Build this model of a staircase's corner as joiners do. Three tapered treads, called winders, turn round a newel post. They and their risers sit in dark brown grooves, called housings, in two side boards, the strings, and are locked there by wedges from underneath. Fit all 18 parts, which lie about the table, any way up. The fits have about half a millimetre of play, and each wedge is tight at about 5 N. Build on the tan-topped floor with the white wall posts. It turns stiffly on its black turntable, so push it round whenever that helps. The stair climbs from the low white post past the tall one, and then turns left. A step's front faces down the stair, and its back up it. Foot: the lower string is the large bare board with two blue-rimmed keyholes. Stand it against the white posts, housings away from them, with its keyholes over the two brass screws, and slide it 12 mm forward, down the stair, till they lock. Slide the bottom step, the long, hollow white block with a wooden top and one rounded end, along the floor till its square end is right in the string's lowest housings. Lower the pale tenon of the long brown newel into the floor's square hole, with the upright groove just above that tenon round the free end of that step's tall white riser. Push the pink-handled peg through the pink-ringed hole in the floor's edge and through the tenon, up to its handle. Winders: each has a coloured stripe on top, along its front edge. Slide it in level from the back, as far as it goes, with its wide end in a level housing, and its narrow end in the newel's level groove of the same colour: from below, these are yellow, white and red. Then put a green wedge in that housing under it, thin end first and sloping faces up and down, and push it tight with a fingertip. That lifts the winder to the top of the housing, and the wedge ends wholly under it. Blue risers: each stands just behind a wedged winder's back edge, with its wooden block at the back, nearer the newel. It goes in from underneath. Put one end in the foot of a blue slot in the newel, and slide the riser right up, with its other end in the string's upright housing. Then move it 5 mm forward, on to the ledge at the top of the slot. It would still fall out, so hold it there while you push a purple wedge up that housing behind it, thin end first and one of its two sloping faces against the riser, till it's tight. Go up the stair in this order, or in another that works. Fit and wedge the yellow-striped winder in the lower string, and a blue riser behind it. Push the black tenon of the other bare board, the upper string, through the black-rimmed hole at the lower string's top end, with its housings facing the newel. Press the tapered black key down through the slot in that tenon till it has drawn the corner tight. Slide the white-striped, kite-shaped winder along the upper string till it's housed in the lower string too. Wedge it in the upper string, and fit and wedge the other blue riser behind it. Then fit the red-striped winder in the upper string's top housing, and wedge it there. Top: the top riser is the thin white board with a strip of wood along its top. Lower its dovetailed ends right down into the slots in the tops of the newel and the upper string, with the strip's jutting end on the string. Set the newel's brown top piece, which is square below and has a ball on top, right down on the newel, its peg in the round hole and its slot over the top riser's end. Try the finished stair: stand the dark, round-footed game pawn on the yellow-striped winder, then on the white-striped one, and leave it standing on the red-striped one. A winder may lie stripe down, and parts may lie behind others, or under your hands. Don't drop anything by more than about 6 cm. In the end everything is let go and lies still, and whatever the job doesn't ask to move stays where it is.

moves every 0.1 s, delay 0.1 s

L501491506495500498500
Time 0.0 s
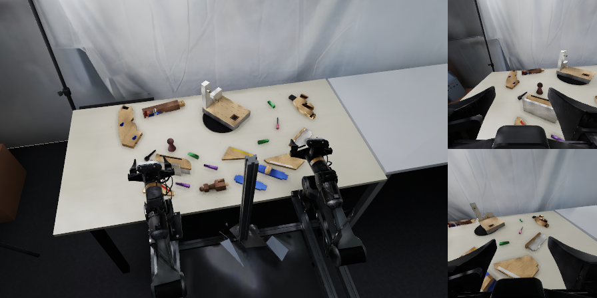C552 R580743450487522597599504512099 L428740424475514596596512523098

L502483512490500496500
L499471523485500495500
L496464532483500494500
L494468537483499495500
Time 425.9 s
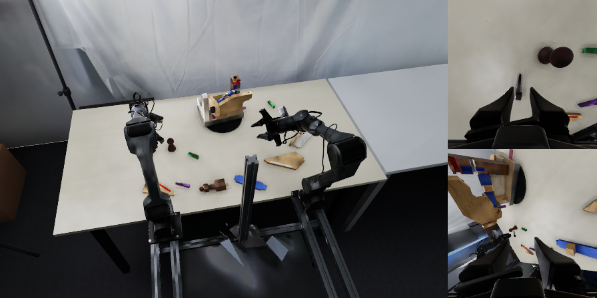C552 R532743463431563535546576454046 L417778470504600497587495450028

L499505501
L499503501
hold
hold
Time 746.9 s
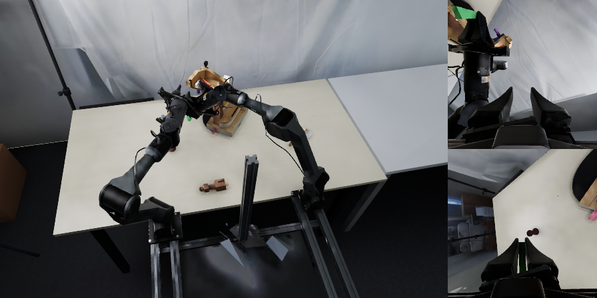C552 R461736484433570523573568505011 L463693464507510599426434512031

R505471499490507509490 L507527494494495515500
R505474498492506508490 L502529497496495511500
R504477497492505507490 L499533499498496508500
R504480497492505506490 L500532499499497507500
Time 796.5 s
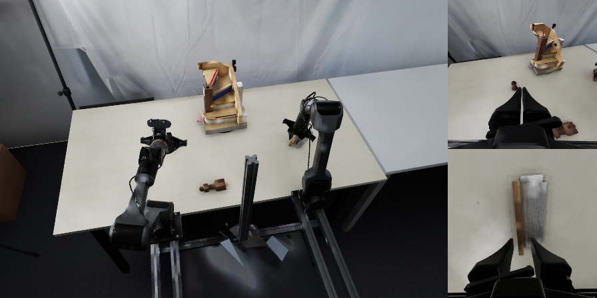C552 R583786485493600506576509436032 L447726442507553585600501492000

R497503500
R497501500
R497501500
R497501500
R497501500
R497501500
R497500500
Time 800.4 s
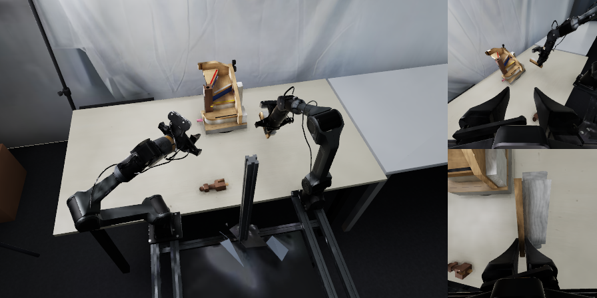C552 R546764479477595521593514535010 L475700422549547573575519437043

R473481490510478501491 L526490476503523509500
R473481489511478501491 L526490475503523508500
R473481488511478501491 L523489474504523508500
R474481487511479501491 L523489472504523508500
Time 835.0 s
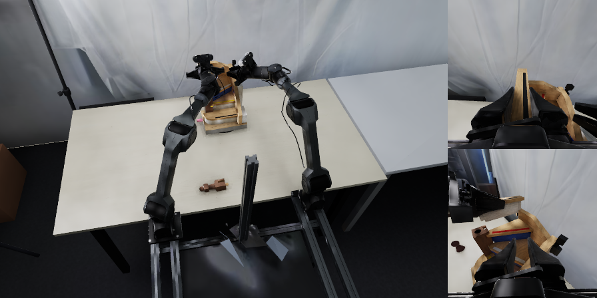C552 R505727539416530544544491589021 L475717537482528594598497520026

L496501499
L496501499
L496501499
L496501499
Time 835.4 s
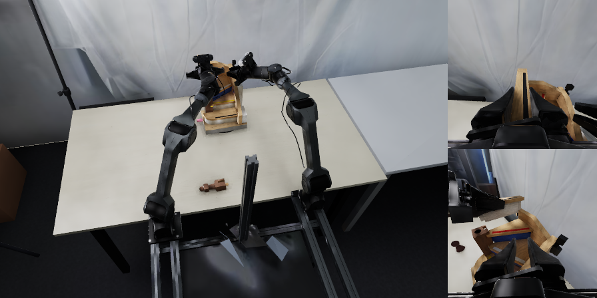C552 R505727539416530544544491589021 L475717537482528594598497520026

L496501499
L496501499
L497501499
L497501500
L497501500
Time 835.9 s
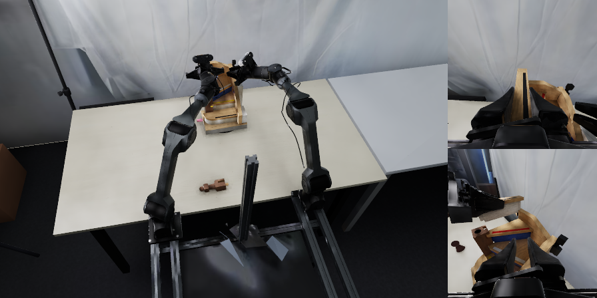C552 R505727539416530544544491589021 L475717537482528594598497520026

L497501500
L497501500
L497501500
L497501500
L497500500
L498501500
L498501500
L498500500
L498500500
L498501500
L498500500
L498500500
L498500500
L498501500
L498500500
L498501500
L498501500
L498500500
L498500501
L498499501
L498499501
L497499501
L497498501
L499497501501499500490
L500496500
L500497500
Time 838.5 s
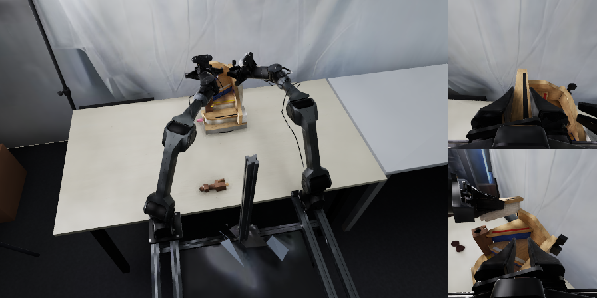C552 R505727539416530544544491589021 L474717537481528594598498520026

L501497500
L501496500
L500497500
L501496500
L501496500
L500496500
L501496500
L501496500
L501496500
L501496500
L501496501
L501496501
L501497500
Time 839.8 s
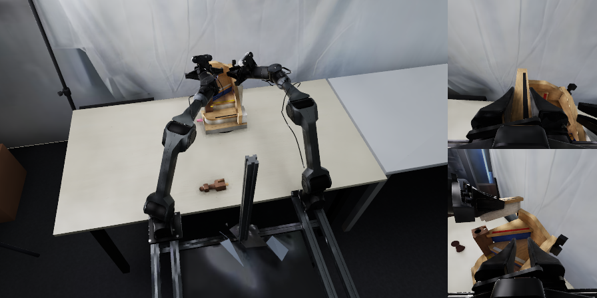C552 R505727539416530544544491589021 L474718537481528594598497520026

L501496500
L501496500
L501496500
L501496500
L501496500
L501496500
L501496500
L501496500
L500496500
L500496500
L500496500
L500496500
L500496500
L501497500
L501499499
L501501499
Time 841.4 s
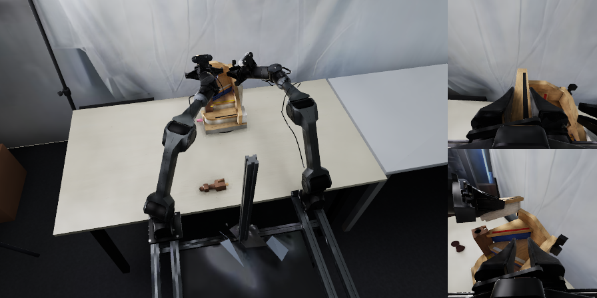C552 R505727539416530544544491589021 L474717537481527594598498521026

L501502499
L501505499
L501507499
L501509499
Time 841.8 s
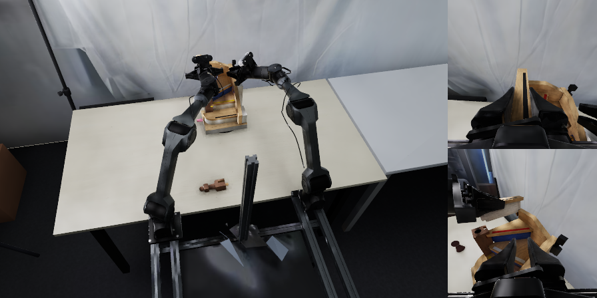C552 R505727539416530544544491589021 L474718537480527594598498521026

L502511499500500500490
L502511499
L502512499
L501510499
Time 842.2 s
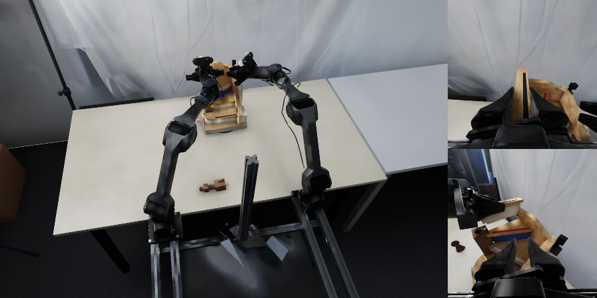C552 R505727539416530544544491589021 L475720537480526595598498522026

L501507499
L501505500
L501504500
L501504500
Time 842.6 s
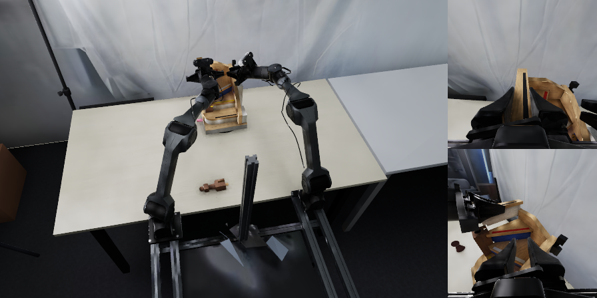C552 R505727539416530544544491589021 L475721537480526594598498522026

L501504500
L501504500
L501504500
L501504500
L501503500
L501502500
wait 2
L501503500
L501505500
L501506500
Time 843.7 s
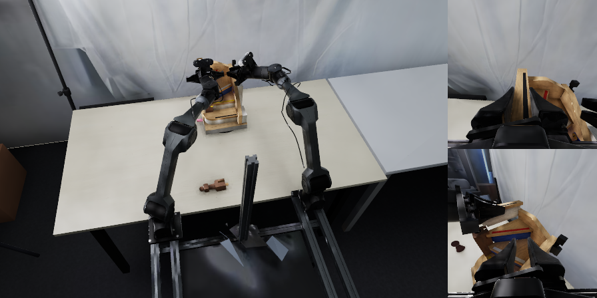C552 R505727539416530544544491589021 L475721537480526594598498522026

L500507500
L501507500
L501507500
L501507500
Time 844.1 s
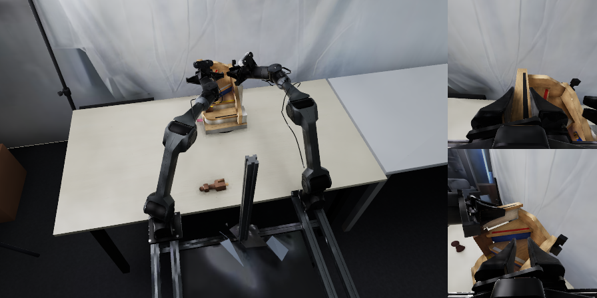C552 R505727539416530544544491589021 L475723536480526594598498521026

L501508500
L501509500
L501509500
L500510499
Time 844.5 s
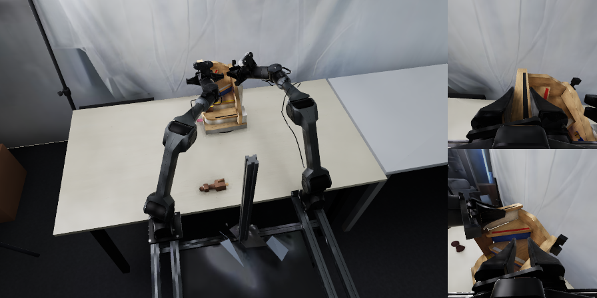C552 R505727539416530544544491589021 L475724537480525595598498521026

L501512499498500499490
L501512499
L501512500
L501512500
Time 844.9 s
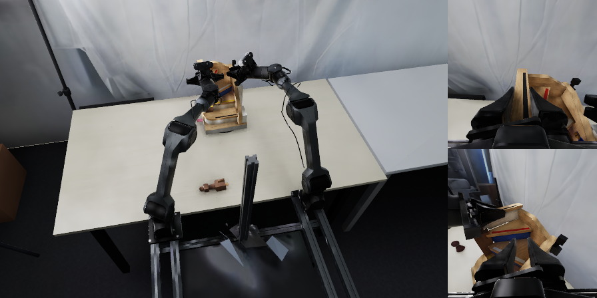C552 R505727539416530544544491589021 L475724536480525595598497521026

L501512500
L501512500
L501512500
L501511500
L501510500
L501510500
L501510500
L501510500
L501510500
L501510500
L500500500500500500490
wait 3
L500503500
L500504500499500500490
L500505500
L500507500498500499490
L500508500
L500509500497500500490
L500510500497499500490
L500511500496499500490
L499512500496499500490
L499513500496500500490
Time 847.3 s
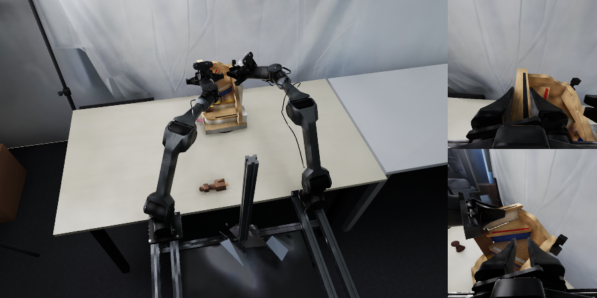C552 R505727539416530544544491589021 L475724536480526595598497521026

L499513500497500500490
L500513500497499500490
L500513500497499500490
L499512500497499500490
L499512500497500500490
L499512500497500500490
L500513500497499500490
L500513500497499501490
L499512500497499501490
L499512500497500500490
L500512500497500500490
L502512499
L503511498
L503511498
L503511498
L505510498498501500490
L506510497
L506510497
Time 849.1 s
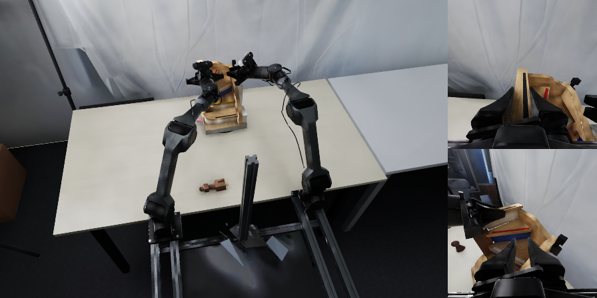C552 R505727539416530544544491589021 L475724536481526595598496521026

L506510497
L506510497
L506510497
L506510497
L506510497
L506510497
L506510497
L506510497
L506510497
L506510497
L507507496
L508504496
L508505496
L510502495499502500490
L511499495
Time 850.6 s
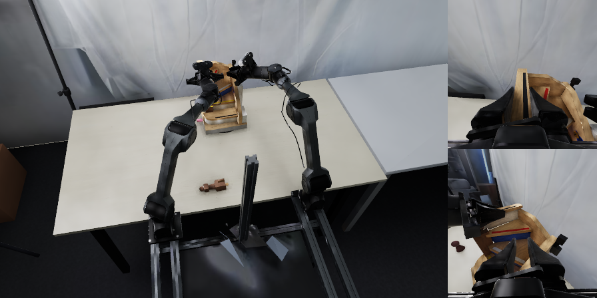C552 R505727539416530544544491589021 L475724536481526595598496521026

L510500495
L511497494500502501490
L512495493
L512495494
L513493493
L514490493501503501490
L514490493501503501490
L514491493
L514491493
L514491493
L514491493
L514491493
L514491493
L514491494
L514491493
L514491493
L514491494
L513492494
L512494495
L511495495501502501490
L509497496500501501490
L508498497
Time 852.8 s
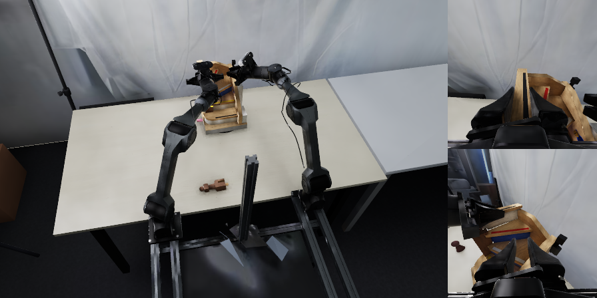C552 R505727539416530544544491589021 L475724536481526595598497521026

L508499497500501502490
L507501498
L506502499
L505503499499501502490
L504505499499500503490
L504504499499500503490
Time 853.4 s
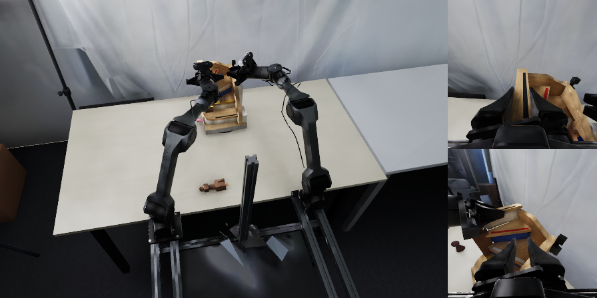C552 R505727539416530544544491589021 L475724536480526595598497521026

L505504499
L505504499
L505504499
L505504499
L504503500
L504503500
L504499499
L504498499
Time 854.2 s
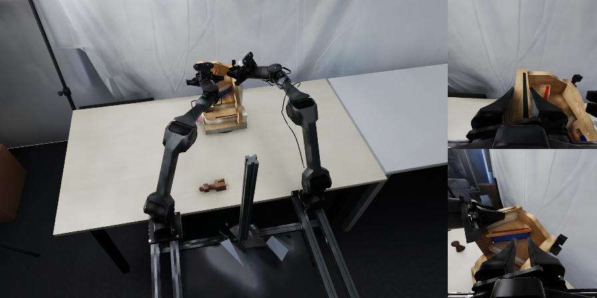C552 R505727539416530544544491589021 L475726536480526594598499521026

L504498499
L501490499502500500490
L498481500504500501490
L497477500505500501490
L495472500506499501490
L496473500505499501528
L496473500505499501528
L496473499505499501518
L495473499506499500500
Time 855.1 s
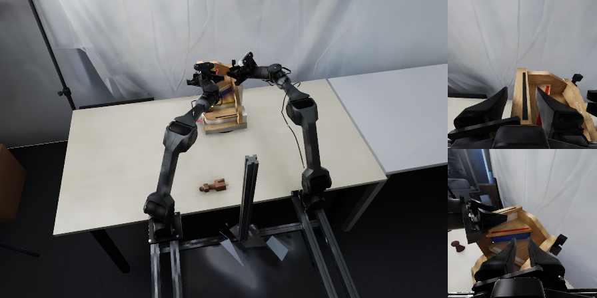C552 R505727539416530544544491589022 L475726536479526594598500521052

L495473499506499500500
L495473499506499500500
L495473499505499500500
L495473499505499500500
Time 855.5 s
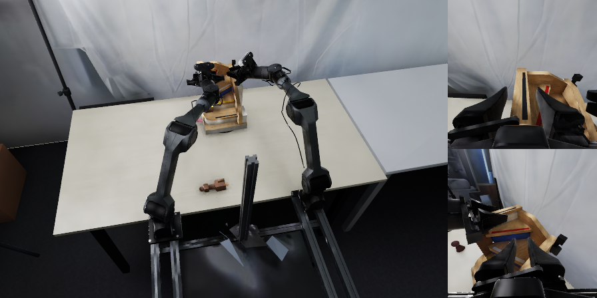C552 R505727539416530544544491589022 L475726536479526594598501521052

L495473499506499500500
L496468491506499500500
L497463483507499500500
L499461477507499500500
L499459476507499500500
L498461478507499500500
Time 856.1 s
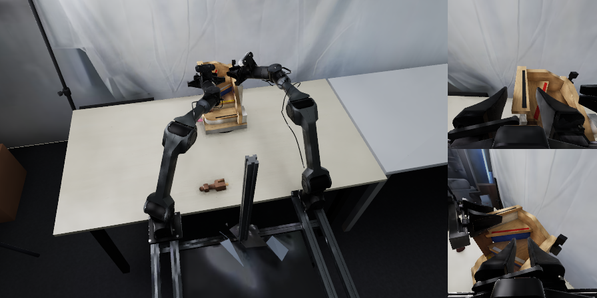C552 R505727539416530544544491589022 L477724530479526594598501521052

L497465481507499500500
L495467488507499500500
L495468490506499500500
L495468490506499499500
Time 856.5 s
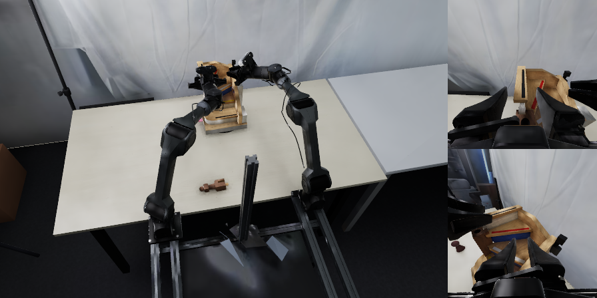C552 R505727539416530544544491589022 L477722526480526594598501521052

L495468489506499499500
L495469489506499499500
L496469489506499500500
L495469490506498500500
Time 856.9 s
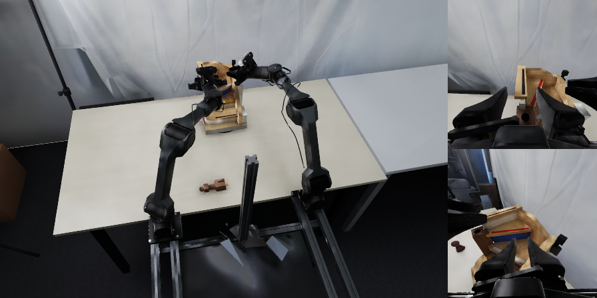C552 R505727539416530544544491589022 L478721523480526594598501521052

L495470493506499500500
L494470495507499499500
L494471497507499499500
L494471497506499499500
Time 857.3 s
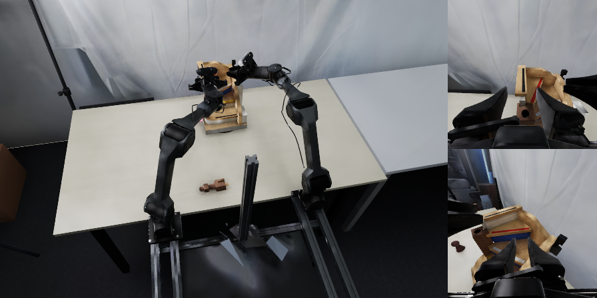C552 R505727539416530544544491589022 L478721522479526594598501521052

L494471498506499500500
L494471498506499500500
L494471498506499500500
L494471498506499500500
L494471498506499500500
L494471497506499500500
L494471498506499500500
L495474498506499500500
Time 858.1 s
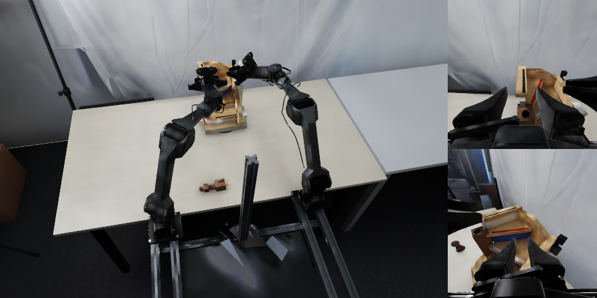C552 R505727539416530544544491589022 L478719522479525595598501521052

L496478499505499500500
L496478499505500500500
L496479499505500499500
L497479499504500499500
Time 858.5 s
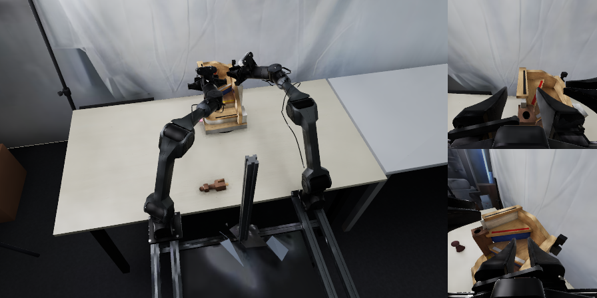C552 R505727539416530544544491589022 L478719522479524595598501522052

L497480499504500499500
L497480499504500500500
L497480499504500499500
L497480499504500499500
L497480499504500499500
L497480499504500499500
L497480499504500499500
L497483500504500499500
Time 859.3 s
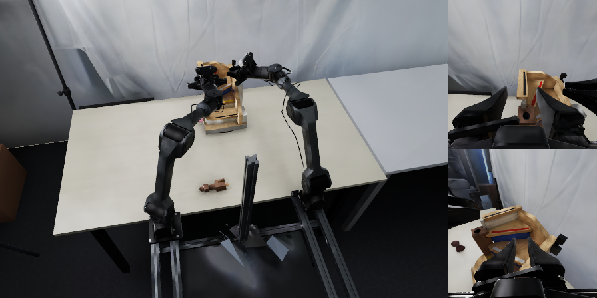C552 R505727539416530544544491589022 L477717522479523595598500522052

L498488500
L499494500
L499497501
L499497501
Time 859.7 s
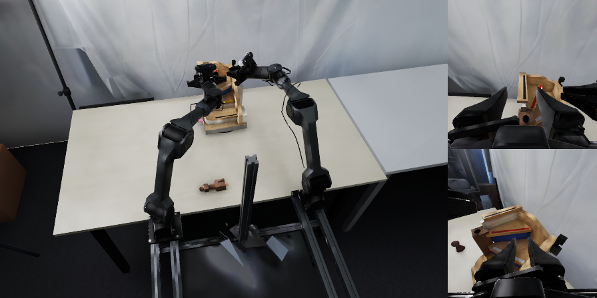C552 R505727539416530544544491589022 L477714521479521595598500521052

L499497501
L499498501
L499498501
L500498501
L500498501
L499498501
L498502506
L498506511500500501500
L497513518
L497521522
L499519517
L499517516
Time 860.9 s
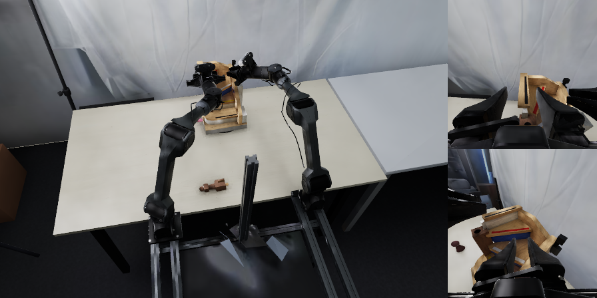C552 R505727539416530544544491589022 L476717526478521595597501523052

L500514516500501501500
L499513516
L498511515
L498509514
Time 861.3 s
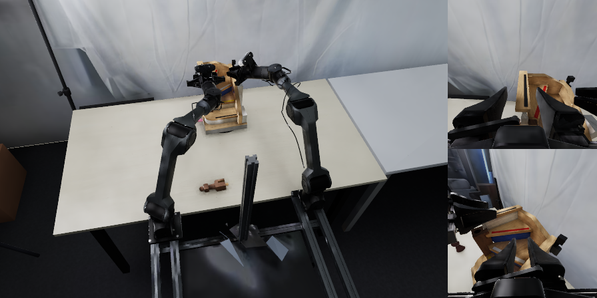C552 R505727539416530544544491589022 L475722531478521595597502522052

L499507512
L499506511
L499506510
L499506511
